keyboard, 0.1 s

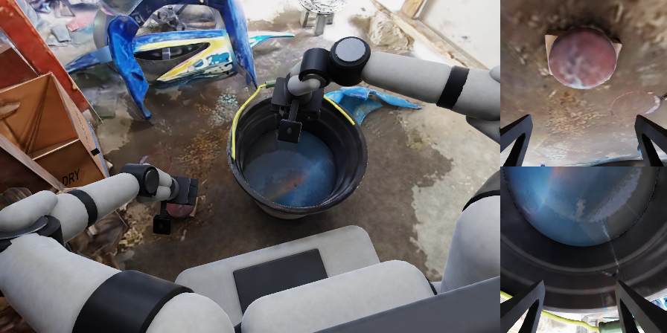R 107 657 454, 8 99 13, -97 5 24, 60. L -203 853 335, -2 96 29, -100 -4 9, 89. Camera 971, 0 90 43, 100 0 0

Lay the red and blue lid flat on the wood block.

R> r1
